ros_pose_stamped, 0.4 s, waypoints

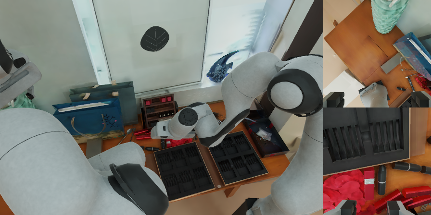R 293 122 95, 27 23 -94, -19 96 18, 33. L 102 562 507, 0 0 -100, 91 -41 0, 78. Camera -259 118 965, 65 5 -76, 8 -100 0
right_pose: {position: {x: 0.2930, y: 0.1217, z: 0.0950}, orientation: {x: -0.084, y: 0.980, z: 0.103, w: 0.148}}
right_gripper: {position: 0.0334}
left_pose: {position: {x: 0.1023, y: 0.5618, z: 0.5067}, orientation: {x: -0.840, y: -0.543, z: 0.000, w: 0.000}}
left_gripper: {position: 0.0780}

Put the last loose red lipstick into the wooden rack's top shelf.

right_pose: {position: {x: 0.2921, y: 0.1216, z: 0.0228}, orientation: {x: -0.060, y: 0.974, z: 0.118, w: 0.181}}
right_gripper: {position: 0.0348}
left_pose: {position: {x: 0.1023, y: 0.5617, z: 0.5069}, orientation: {x: -0.840, y: -0.543, z: 0.001, w: 0.000}}
